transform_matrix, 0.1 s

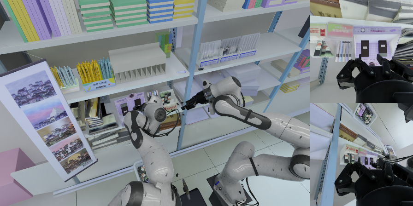R 379 -190 181, 44 53 -72, -61 77 20, 71. L 529 53 130, 82 6 -57, -6 100 2, 64. Camera -306 287 1011, 66 -27 -70, -38 -93 0
right matrix: -0.658 -0.610 0.443 0.379 -0.352 0.768 0.535 -0.190 -0.666 0.196 -0.720 0.181; gripper: 0.071
left matrix: -0.569 -0.059 0.820 0.529 -0.018 0.998 0.059 0.053 -0.822 0.019 -0.569 0.130; gripper: 0.064

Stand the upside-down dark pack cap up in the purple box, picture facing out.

right matrix: -0.642 -0.625 0.444 0.385 -0.353 0.755 0.552 -0.186 -0.681 0.198 -0.705 0.187; gripper: 0.072
left matrix: -0.563 -0.059 0.825 0.534 -0.033 0.998 0.049 0.047 -0.826 0.000 -0.563 0.133
